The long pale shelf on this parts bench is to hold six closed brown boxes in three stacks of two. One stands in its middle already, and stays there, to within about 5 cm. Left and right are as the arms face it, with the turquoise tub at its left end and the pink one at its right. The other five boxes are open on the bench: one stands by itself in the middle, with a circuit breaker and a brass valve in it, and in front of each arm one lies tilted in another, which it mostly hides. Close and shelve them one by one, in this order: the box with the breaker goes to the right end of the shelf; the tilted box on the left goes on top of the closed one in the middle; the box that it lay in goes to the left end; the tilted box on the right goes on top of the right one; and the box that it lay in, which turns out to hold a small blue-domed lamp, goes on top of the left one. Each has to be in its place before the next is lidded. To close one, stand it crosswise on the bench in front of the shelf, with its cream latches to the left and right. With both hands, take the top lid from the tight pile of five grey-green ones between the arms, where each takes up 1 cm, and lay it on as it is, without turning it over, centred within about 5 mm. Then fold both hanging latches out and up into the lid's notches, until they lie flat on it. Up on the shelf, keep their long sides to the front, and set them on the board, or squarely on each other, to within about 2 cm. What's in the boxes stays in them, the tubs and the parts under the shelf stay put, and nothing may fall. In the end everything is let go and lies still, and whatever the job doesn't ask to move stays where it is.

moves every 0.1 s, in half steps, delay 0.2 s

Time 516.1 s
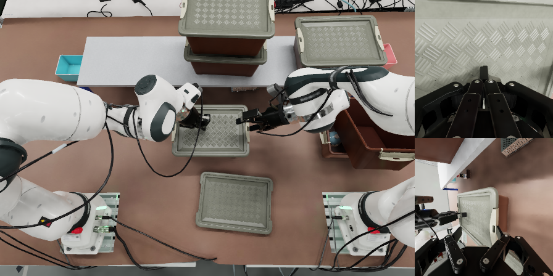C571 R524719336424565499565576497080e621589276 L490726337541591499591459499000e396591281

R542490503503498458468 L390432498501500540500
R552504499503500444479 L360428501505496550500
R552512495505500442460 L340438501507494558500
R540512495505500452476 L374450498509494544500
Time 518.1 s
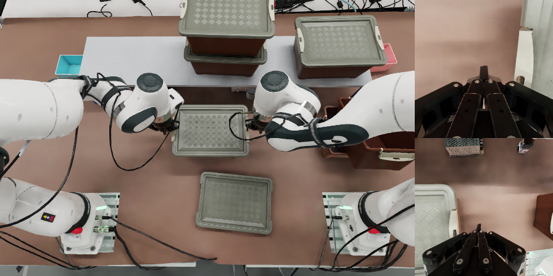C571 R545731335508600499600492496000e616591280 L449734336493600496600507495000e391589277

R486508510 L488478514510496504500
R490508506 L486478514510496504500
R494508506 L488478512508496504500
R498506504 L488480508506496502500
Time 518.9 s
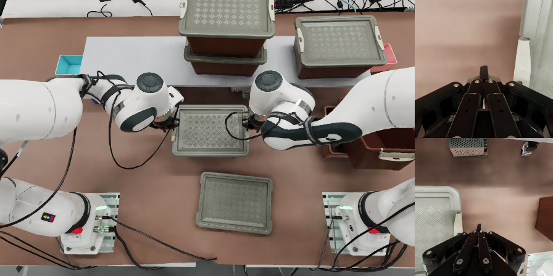C571 R542732336509600500600491498000e613592283 L449732338492600500600508498000e390588276

R504496498 L496504492
R504496498 L500504494
R504496498 L502502496
R504496498 L504500498
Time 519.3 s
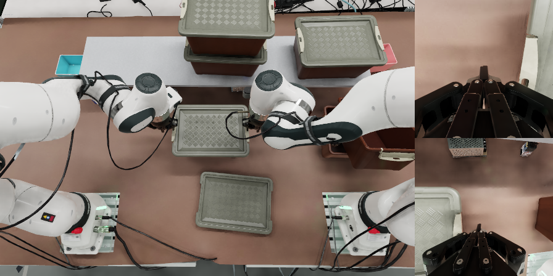C571 R542732336509600500600491498000e613592283 L447732337491600500600509498000e390588274

R504496498
R504496498
R504496498
R504496498
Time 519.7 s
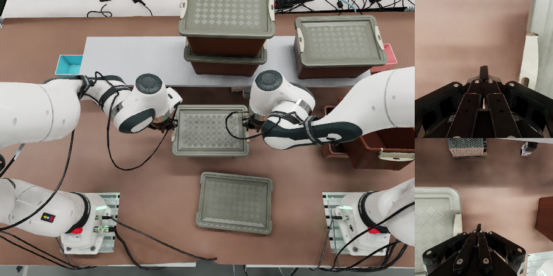C571 R542732336509600500600491498000e614592283 L448732337491600500600509498000e390588274

R496496496 L512500500
R488496494 L522500500
R480498496 L530500501
R474500498 L536500503
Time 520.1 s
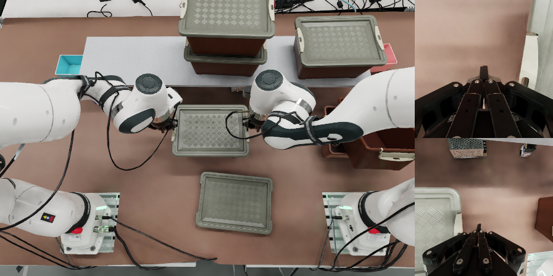C571 R542731336509600500600491498000e614592282 L448732337491600500600509498000e390588274

R470500501 L536502505
R468500503 L536504505
R466500503 L534506505
R464502503 L534506505
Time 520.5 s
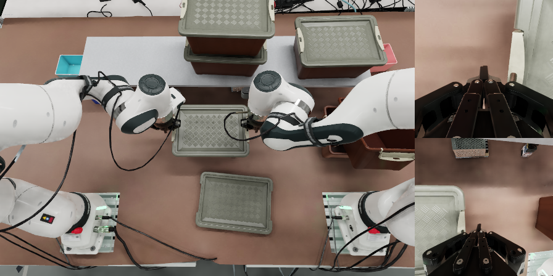C571 R540730336509600500600491498000e614592282 L451730336492600501600508499000e390588274

R464504503 L534506505
R464506501 L534504505
R466506501 L530504505
R468506501 L528502505
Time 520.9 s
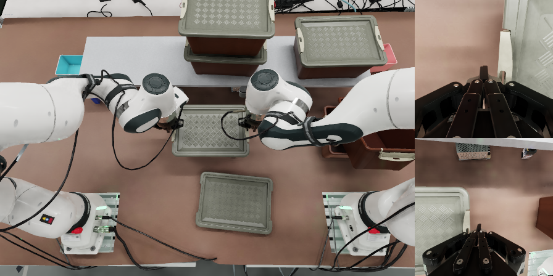C571 R538728336508600501600492498000e613592282 L454729336492600501600508499000e391588275

R470506501 L526502504
R474506502 L526500504
R476506502 L524500504
R478506502 L522500504
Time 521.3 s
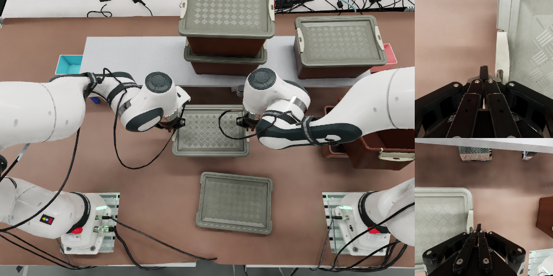C571 R536727336508600501600492498000e613592282 L455728337491600501600509499000e391588275

R480508500 L520502504
R480508500 L520502502
R480510500 L518504502
R480510500 L518504502
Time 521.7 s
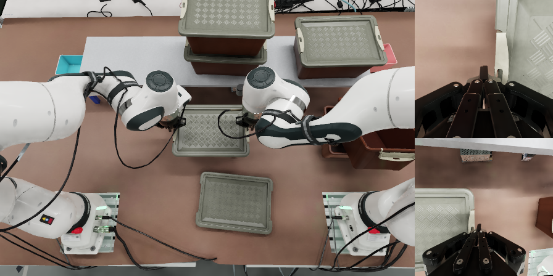C571 R536726336509600501600491498000e613592282 L456727337491600500600509499000e391588275

R480510500 L518504502
R480512498 L518504502
R482512500 L518506502
R486512500 L516506504
R486510502 L514506504
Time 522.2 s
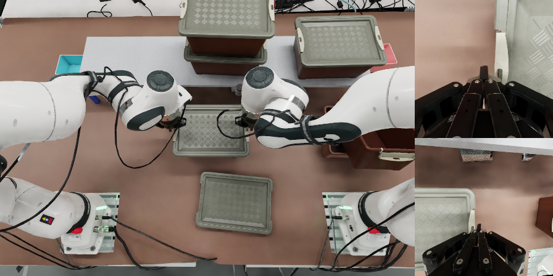C571 R535726336509600501600491498000e613592282 L456727337491600500600509498000e391588275

R486510502 L514506504
R486508502 L514504504
R484508500 L514504502
R484506500 L514504502
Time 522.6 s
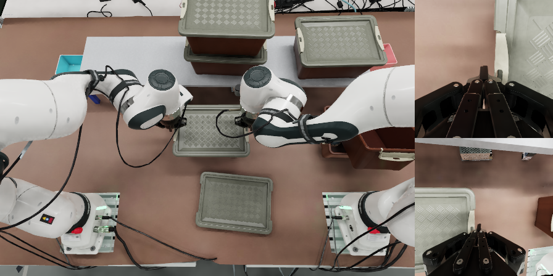C571 R535727336510599500599490498000e612593283 L456728337490599499599510498000e391589276

R484506500 L514504502
R484506500 L514504502
R484506500 L514504502
R484506500 L514504502
R484506500 L514504502
R504506496 L496502498
R522504492 L478502494
R534492493 L466490493
R544480491 L456478493
R548462493500498508500 L448462493502502494500
R550444493500498512500 L444448495504502490500
R546446493514456500500 L448450495504500476500
